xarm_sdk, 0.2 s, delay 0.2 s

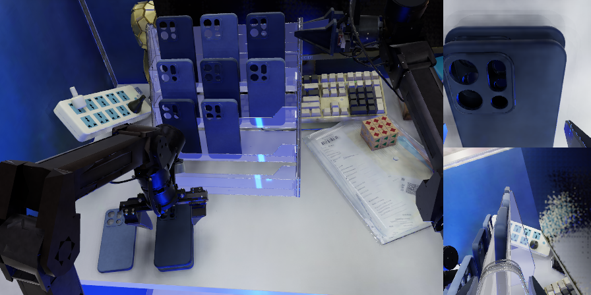R 578 -32 301, 6 100 5, 95 -5 -30, 41. L 311 234 41, -1 0 -100, 13 -99 0, 87. Camera -121 2 766, 65 15 -74, 9 -99 -12
right.set_servo_cartesian([578.4, -31.7, 301.4, -81.4, -72.3, -11.9])
right.set_gripper_position(395)
left.set_servo_cartesian([311.2, 233.5, 40.6, -179.8, 0.8, 7.7])
left.set_gripper_position(844)

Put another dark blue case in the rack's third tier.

right.set_servo_cartesian([578.6, -31.4, 301.2, -81.4, -72.3, -12.1])
right.set_gripper_position(248)
left.set_servo_cartesian([312.1, 233.5, 34.4, -179.9, 0.5, 7.7])
left.set_gripper_position(822)
